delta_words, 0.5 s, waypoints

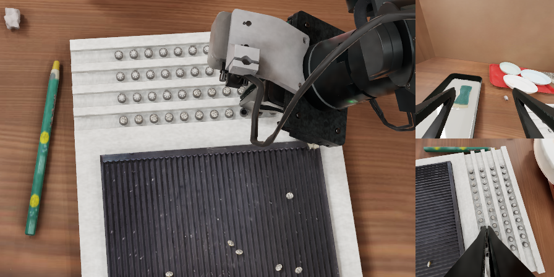R 94 695 278, -54 84 9, 12 -3 99, 5. L -254 552 242, -3 9 100, 99 -11 4, 95. Camera 730, 7 94 33, 100 -7 0

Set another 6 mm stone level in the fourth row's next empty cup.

R left 2 up 2 near 6 tipnear 2 cw 1 tipleft 3 close 3 L right 0 tipaway 0
